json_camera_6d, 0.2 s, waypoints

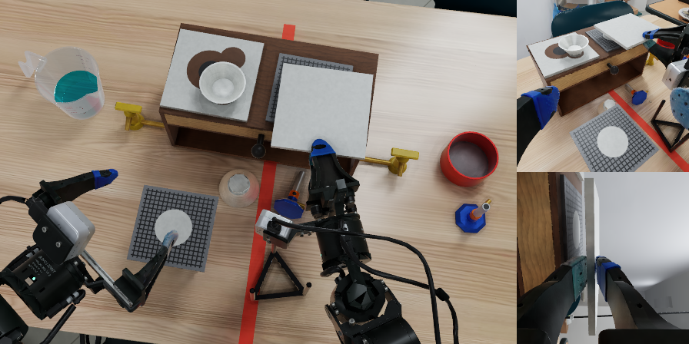R 76 -33 783, -20 -93 32, -1 -33 -94, 6. L -130 37 687, 68 -58 44, 71 67 -22, 94. Camera 899, 0 -31 -95
{"right": {"position": [0.076, -0.033, 0.783], "rotation": [-0.981, 0.186, -0.058, -0.007, -0.328, -0.945], "gripper": 0.006}, "left": {"position": [-0.130, 0.037, 0.687], "rotation": [0.164, -0.462, -0.872, 0.711, 0.668, -0.220], "gripper": 0.094}}

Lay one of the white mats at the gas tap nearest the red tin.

{"right": {"position": [0.086, -0.005, 0.761], "rotation": [-0.981, 0.180, -0.074, 0.000, -0.379, -0.925], "gripper": 0.000}, "left": {"position": [-0.130, 0.037, 0.687], "rotation": [0.164, -0.462, -0.872, 0.711, 0.668, -0.220], "gripper": 0.094}}
